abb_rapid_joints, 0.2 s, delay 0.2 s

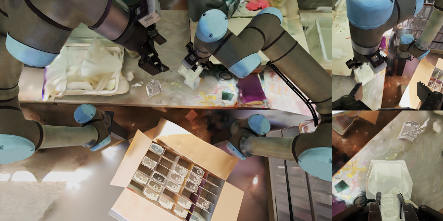R joints 142 -103 88 -86 -106 94, 213 -98 443, 31 -3 -95, 64 74 19, 28. L joints 213 -73 -68 -95 80 -159, 72 34 662, 15 -55 -82, -98 -18 -6, 88. Camera -218 11 1063, 30 2 -96, 6 -100 0
T_ROB_R: MoveAbsJ [142.4,-102.9,88.5,-85.7,-105.7,94.3], vmax, fine, tool0;
T_ROB_R: g_MoveTo 27.7;
T_ROB_L: MoveAbsJ [213.1,-72.9,-68.2,-95.3,80.0,-158.7], vmax, fine, tool0;
T_ROB_L: g_MoveTo 87.6;

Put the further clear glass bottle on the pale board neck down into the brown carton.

T_ROB_R: MoveAbsJ [143.3,-107.9,94.6,-94.9,-105.7,92.0], vmax, fine, tool0;
T_ROB_R: g_MoveTo 0.0;
